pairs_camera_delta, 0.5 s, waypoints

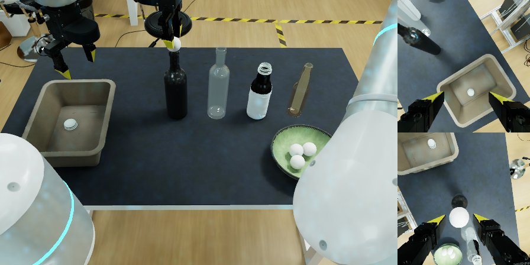R -68 -246 892, -1 66 75, 26 -72 64, 51. L -310 -167 853, -1 66 75, -50 65 -57, 81. Camera 789, 1 -66 -75

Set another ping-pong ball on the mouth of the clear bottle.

R: position x=+2 y=-28 z=-31 grip=+2 | L: position x=+0 y=+0 z=+0 rotation rx=+0.0 ry=+0.0 rz=+0.1 grip=+1
